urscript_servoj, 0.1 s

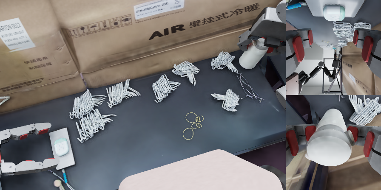R joints -47 77 -110 99 16 -126 51, 477 -531 95, 22 -14 -97, 53 85 -1, 47. L joints -110 -76 65 -93 -74 122 -106, 337 270 88, 5 -86 -50, 100 5 1, 106. Camera 82 36 897, 38 -11 -92, -29 -96 0
servoj([-0.8171, 1.3392, -1.9273, 1.7286, 0.2848, -2.1955, 0.8818]) # right
rq_move(142) # right
servoj([-1.9280, -1.3208, 1.1263, -1.6193, -1.2896, 2.1379, -1.8562]) # left
rq_move(0) # left

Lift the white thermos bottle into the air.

servoj([-0.7348, 1.3762, -1.9466, 1.7003, 0.3090, -2.2818, 0.9104]) # right
rq_move(250) # right
servoj([-1.9250, -1.3245, 1.1301, -1.6143, -1.2876, 2.1357, -1.8503]) # left
